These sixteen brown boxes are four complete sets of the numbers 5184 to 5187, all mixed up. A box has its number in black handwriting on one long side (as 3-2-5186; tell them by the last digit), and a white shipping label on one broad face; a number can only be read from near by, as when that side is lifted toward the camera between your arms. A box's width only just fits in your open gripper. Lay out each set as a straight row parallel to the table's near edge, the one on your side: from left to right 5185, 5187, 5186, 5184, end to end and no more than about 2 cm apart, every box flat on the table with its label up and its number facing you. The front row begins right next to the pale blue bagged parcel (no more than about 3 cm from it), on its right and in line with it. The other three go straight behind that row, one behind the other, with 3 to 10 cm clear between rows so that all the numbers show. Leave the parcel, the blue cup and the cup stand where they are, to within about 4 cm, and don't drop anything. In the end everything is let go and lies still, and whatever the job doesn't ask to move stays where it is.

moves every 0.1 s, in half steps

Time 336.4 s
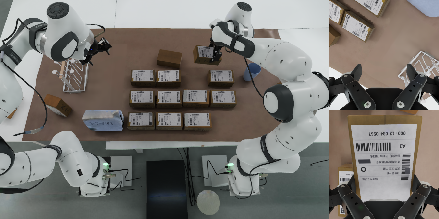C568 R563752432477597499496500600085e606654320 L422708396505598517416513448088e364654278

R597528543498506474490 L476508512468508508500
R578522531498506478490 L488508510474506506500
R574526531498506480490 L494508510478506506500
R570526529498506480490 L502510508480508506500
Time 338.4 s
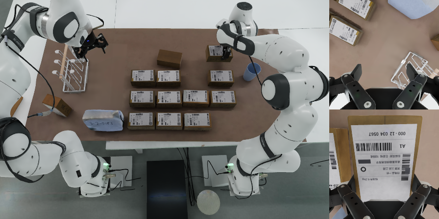C568 R584763443495600500499500600085e609660331 L416708399499600499414499449088e373650288

R524498502500504490490 L500500496
R520500502500504492490 L500500496
R514500498 L500500496
R508500498 L500500496
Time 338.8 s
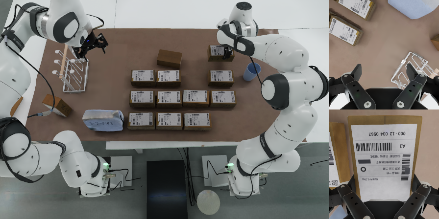C568 R587763444498600500501500600085e609660331 L416708399500600499414499449088e373650288

R502498498 L500500496
L500500496
L500500496
L500500496
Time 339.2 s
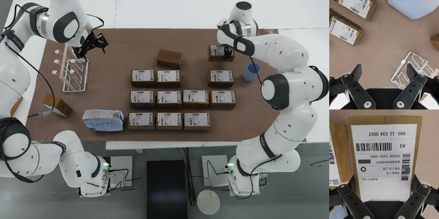C568 R587763444499600500501500600085e609660331 L416708399500600499414499449088e373650288

L500500496
L500500496
L500502496
L500502496
L500504496
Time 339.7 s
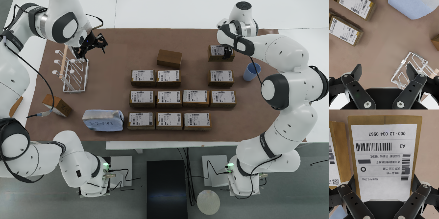C568 R587763444499600500501500600085e609660331 L416708399500600499414500450088e373650288

hold
hold
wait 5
R502512500 L512508510502496500500
R502524500498498502490 L526514518504492498500
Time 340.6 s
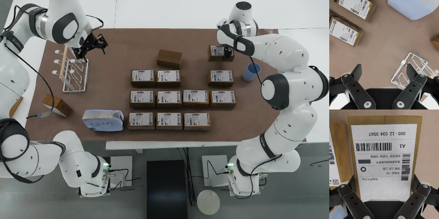C568 R587763444499600500501500600085e609661331 L416709398500600500414500449088e373650288

R502538500 L548528529504484494500
R502548502 L568540539504480492500
R502538504 L558538537502482496500
R502534508 L563544543502480498500
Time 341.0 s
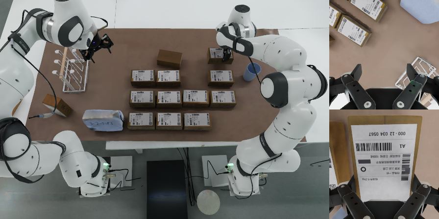C568 R587769443498600497501503600085e610662334 L424713401506600502418506443088e374650288

R502530508 L569546551502478498500
R500530506506500500490 L579550557502476496500
R500524504506500500490 L561542549502482498500
R500526502 L561544551500480498500
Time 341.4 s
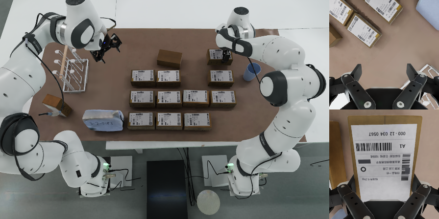C568 R587773444498600497501503600085e610664335 L434718405509599504424510436088e380649292

R500526500 L563544553502478496500
R502528500 L573548559502476494500
R502524500 L559542551502480498500
R502520500 L561546553500480498500
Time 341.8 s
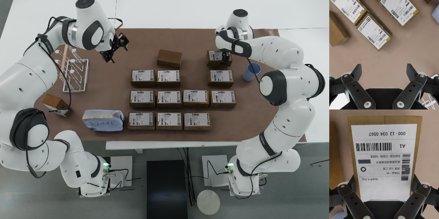C568 R587776444498600497501503600085e610665336 L443723410513599506431514429088e387648295

R500518500 L565548557502478496500
R500518500 L573550563502476494500
R500514498 L557540555502482498500
R500514498 L561542557502482500500
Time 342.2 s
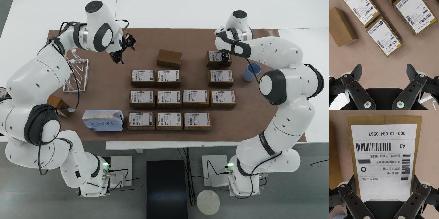C568 R587778444498600497501503600085e610665337 L452730415518598507439517423088e394648299

R502514498 L565542561502480498500
R502514500 L575544567502476496500
R502512500 L559538561502480500500
R502512500 L563540563502480502500
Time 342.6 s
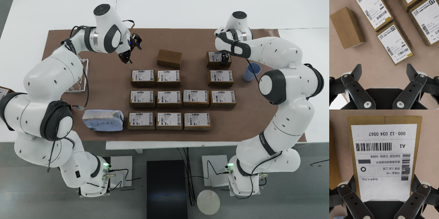C568 R587779444498600497501503600085e610665337 L461735419522597509447519417088e402649303

R500510500 L569542565504480500500
R500512498 L579546569504478496500
R500512498 L565540559504482500500
R500512498 L567544561502482500500
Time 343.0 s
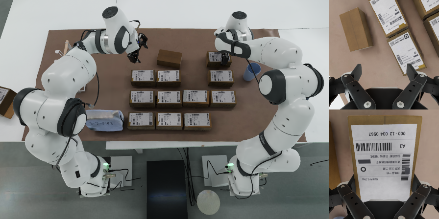C568 R587779444498600497501503600085e610666337 L470740424526596511456522413088e411651307

R500510498 L571544563502480498500
R500510498 L579548569502478496500
R502510496 L563544561502484500500
R502508494 L563550563502484500500
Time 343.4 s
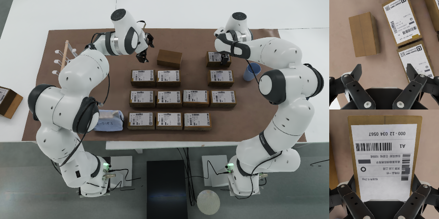C568 R587780445498600499501501600085e610666337 L479745429529595513466523409088e420655311

R502506492 L569550567502482498500
R502506492 L579554571502478496500
R502506492 L565548561502484498500
R502506492 L567554561502484498500
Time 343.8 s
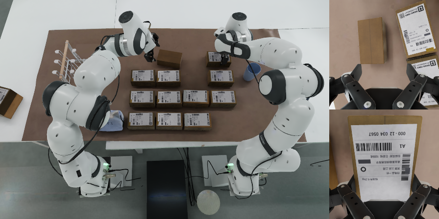C568 R587780445498600499501501600085e610665337 L488750434532594515475523406088e427659315

R502506492 L569558561502484496500
R502506492 L569558559502484496500
R502506492 L565562553502486498500
R502506492 L557560549502490500500
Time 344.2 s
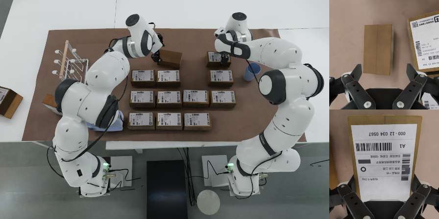C568 R587780445498600499501501600085e610665337 L496756439535592517484524404088e433664319

R502506492 L551556543502492500500
R502506492 L540548540502494500500
R502506492 L534544534
R502506492 L528540530
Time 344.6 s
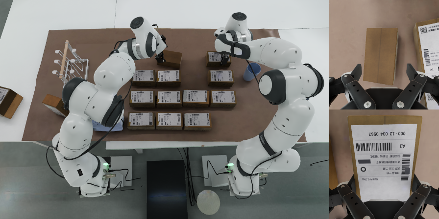C568 R587780445498600499501501600085e610665337 L500761441536592518487524404088e436668322

R502506492 L524538526
R502506492 L524538524
R502506492 L522534522
R502506492 L520536522
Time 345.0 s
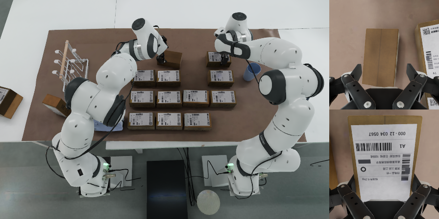C568 R587780445498600499501501600085e610665337 L501763441536592518488523404088e438669323

R502506492 L520538522
R502506492 L518536522
R502506492 L518532522
R502506492 L516528522
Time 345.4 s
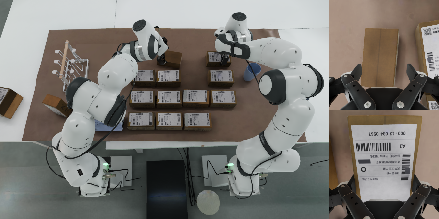C568 R587780445498600499501501600085e610665337 L502765441535592518488523404088e438670323

R502506492 L516524522
R502506492 L516522522
R502506492 L516522520
R502506492 L514522518
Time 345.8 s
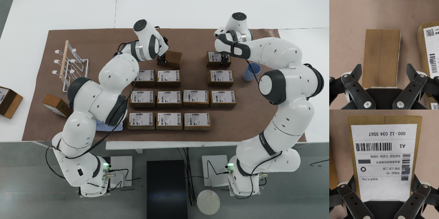C568 R587780445498600499501501600085e610665337 L503766443535592518488524404088e439671324

R502506492 L510520514
R502506492 L504514510
R502506492 L500504504
R502506492 L496496500
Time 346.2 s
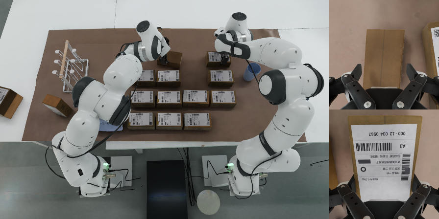C568 R587780445498600499501501600085e610665337 L505769445534592519487525404088e441674326

R502506492 L496492496
R502506492 L496492494
R502506492 L496494494
R502506492 L496496492
R502506492 L496496492
R502506492 L496496492
R502506492 L496496492
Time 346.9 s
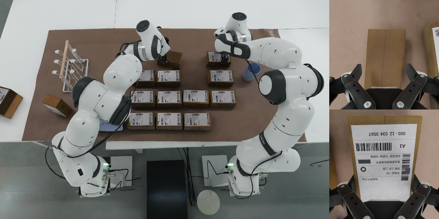C568 R587780445498600499501501600085e610665337 L504768445534592519487525404088e441674326

R502506492 L498496492
R502506492 L496498492
R502506492 L496500492
R502506492 L496502492
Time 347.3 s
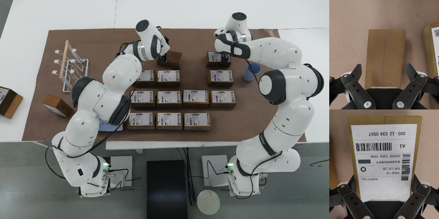C568 R587780445498600499501501600085e610665337 L504768445534592519488525404088e441673325

R502506492 L498502492
R502506492 L500502494
R502506492 L502500496
R502506492 L504500496
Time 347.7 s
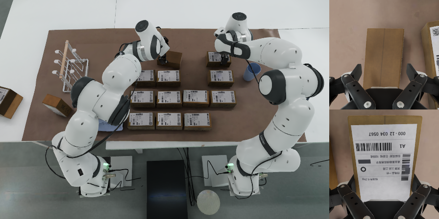C568 R587780445498600499501501600085e610665337 L504768444534592519488524404088e441673325

R502506492
R502506492
R502506492
R502506492
R502506492
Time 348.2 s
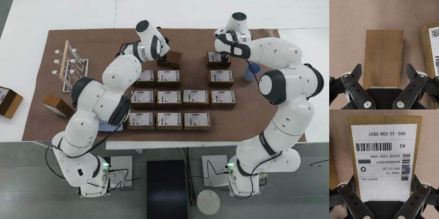C568 R587780445498600499501501600085e610665337 L504768444535592519487524404088e441673325

R504504492500500500514
R504504490
R504496488 L502512502
R504486484 L504522502
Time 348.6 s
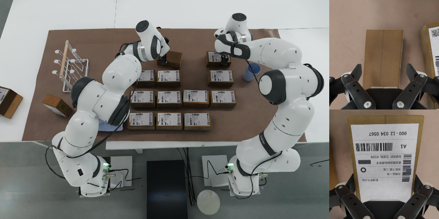C568 R587780444498600499501501600089e610665337 L504768444534592519487524404088e441673325

R504460486 L508532502
R504436488 L512538504
R504410488 L514536512
R504390486 L514532520
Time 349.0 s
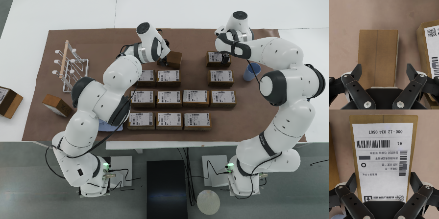C568 R587775445499600501501499600089e610664335 L505771441534593517486522404088e441673325

R502396484 L512528526
R498394484 L512522536504496498500
R492400486494500506500 L515518542504496498500
R488416486494498508500 L515514544504496498500
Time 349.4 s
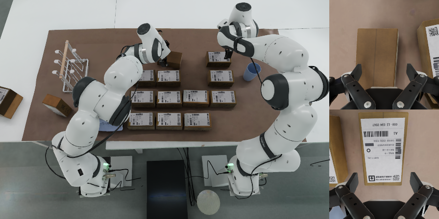C568 R589762445502600502502498600089e609660330 L505773442534593517486522404088e442674326

R484422490494498508500 L519514550
R484430492494498510500 L519516550500498498500
R482442492494498510500 L521516546
R482456490492498510500 L519518542
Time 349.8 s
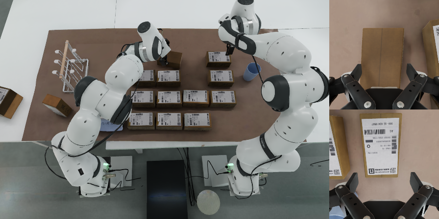C568 R589755446503600502502497600089e609659329 L505772445534593517486523404088e442676328

R482468486492496510500 L521520542496498498500
R482476484492496510500 L520524538494498500500
R482478486494496510500 L522528536494498500500
R482480486494496510500 L522532534494498500500
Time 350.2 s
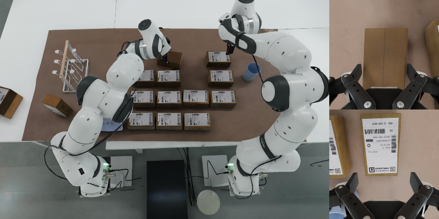C568 R589754446502600502502498600089e609659329 L506773446533593514484520403088e443679330

R482480486494496510500 L522536532494498500500
R486480488494496508500 L522534530490498500500
R494484492496496506500 L520532530486498502500
R500490494 L518526530480500502500
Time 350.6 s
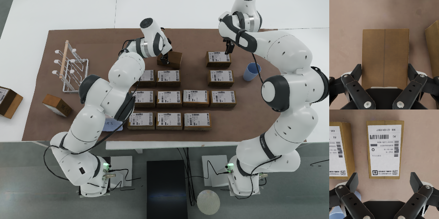C568 R587752444499600499501501600089e608659329 L507776446533594508482515403088e443683333

R502496496 L514522530478502504500
R502502498 L512524528476502506500
R502504498 L510528528478502508500
R500504498 L510530528486500508500
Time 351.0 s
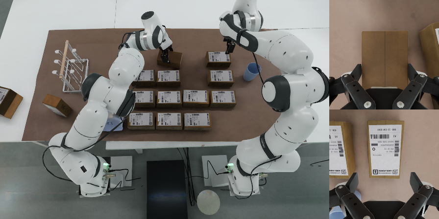C568 R587751444498600499500501600089e609659329 L508776446533594495478502402088e442689339

R500504498 L510530528492498506500
R500504498 L508528526498496506500
R500504498 L506524522500496506500
R500504498 L504520520500496504500
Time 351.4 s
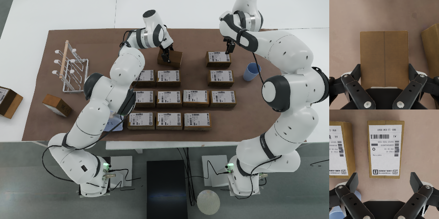C568 R587751444498600499500501600089e609659329 L509777447532595493477500403088e442693342

R500504498 L502518520500496504500
L504516520
L506506518
L508496514
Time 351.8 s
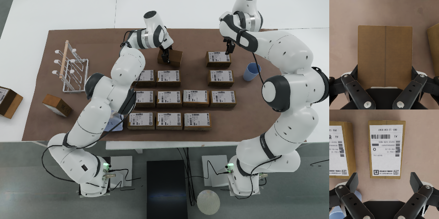C568 R587752444498600499500501600089e609659329 L508781449530595492479499402088e442697344

L508488508
L506486502
L502490498
L500494496
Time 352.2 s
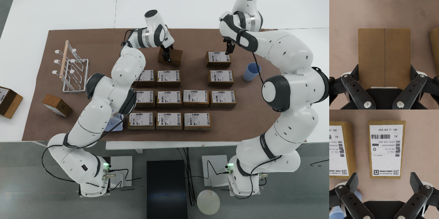C568 R587752444498600499500501600089e609659329 L509780450530595494479500402088e442698345

L498498496
L498498494
L498500494
L498500494
L498500494
L498498494
L498500494
L498500494
L498498496
L498496496
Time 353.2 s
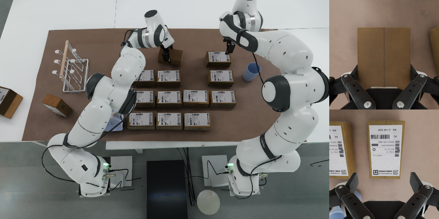C568 R587752444498600499500501600089e609659329 L509780450530595493479500402088e442698344

L500496496
L500496496
hold
hold
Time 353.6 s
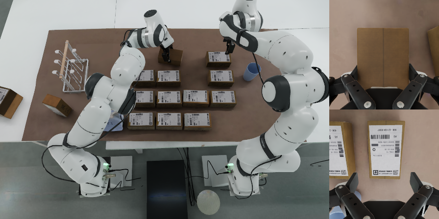C568 R587752444498600499500501600089e609659329 L509779449530595493479499402088e442697344

hold
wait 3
L500502504
L500502504
L500502504502500500460
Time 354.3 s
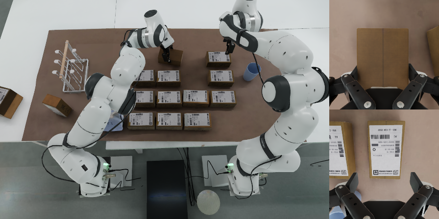C568 R587752444498600499500501600089e609659328 L509779449530595493479499402088e442696344

L500500504502500500460
L500492504500500500460
L500488502500500500460
R496496494500506504500 L500470502500498498460
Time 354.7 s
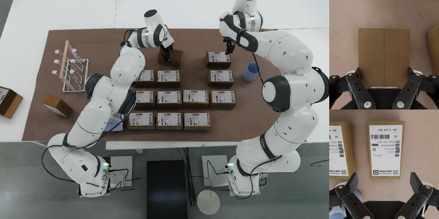C568 R587752444498600499500501600089e609659328 L509779449530595493479500402079e442696344

R492492488500510508500 L502452500498494496460
R482484476498518514500 L502428496496486492490
R474478464498524520500 L502414490492478488490
R465470452496532526500 L502408478488468480490
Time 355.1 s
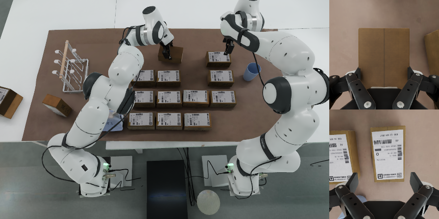C568 R584750441491600499509502600089e609657325 L509771450533594495484501401079e441692342

R461464442494538530500 L504410468484462474490
R457462435492540532500 L509416454480456468490
R455460433490542532500 L513424446476454464490
R453460433488542534500 L515434434474452462490
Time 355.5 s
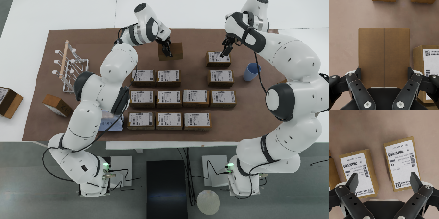C568 R578745433475597498527509596089e608653317 L509760446545589495502494400079e437681337

R453460435486542534500 L517438428474452462490
R453460435484540534500 L515442422472452462490
R453458433482540534500 L515442418470454462490
R453456431478538534500 L513440418468454462490
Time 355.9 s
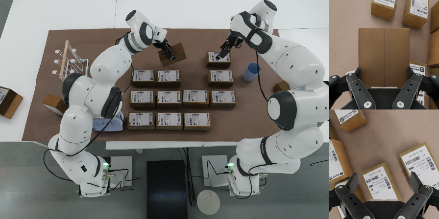C568 R571740424458591499544522587089e606649308 L511755435560580495520479404079e432670329

R451454429476538534500 L511440420468454462490
R451450429474536534500 L511438422466456462490
R453448429472536536500 L511436424466458460490
R453446429470534536500 L511434428464458460490
